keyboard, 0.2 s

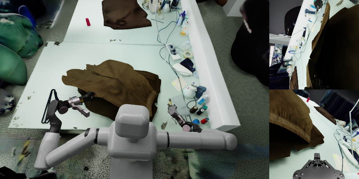R 323 1136 485, -43 19 88, 72 -51 46, 0. L -278 964 488, 71 44 55, -17 87 -47, 17. Camera 1288, 2 87 49, 100 -2 0

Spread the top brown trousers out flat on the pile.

R> d4 s3 k1 e1 j1 L> f2 s1 x17
